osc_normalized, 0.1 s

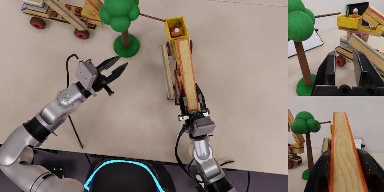R 309 -134 182, 91 27 33, 29 -96 0, 31. L 360 57 208, 69 -72 0, -72 -69 0, 22. Camera 75 -31 917, 27 2 -96, 9 -100 0

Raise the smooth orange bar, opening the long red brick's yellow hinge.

[-0.001, 0.006, 0.000, 0.002, -0.001, -0.049, 1.00, 0.000, 0.000, 0.000, 0.000, 0.000, 0.000, 0.46]
